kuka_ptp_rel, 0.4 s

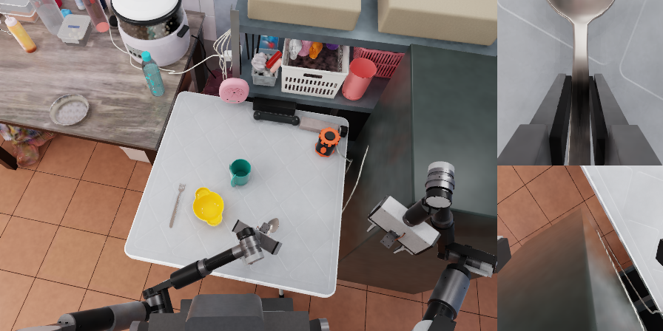R joints 155 -49 -103 -115 103 150 -67, 293 -428 326, -4 5 -100, 69 73 1, 82. L joints -101 -114 158 -91 3 100 -38, 363 -104 58, 18 -24 -95, -53 -84 11, 9. Camera 43 -24 1313, 44 -2 -90, -1 -100 2

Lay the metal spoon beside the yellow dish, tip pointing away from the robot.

R: GRIP(81.6)
L: PTP_REL {A1 -5.37, A2 2.51, A3 -7.65, A4 3.83, A5 0.13, A6 -1.86, A7 -9.81}
L: GRIP(0.0)
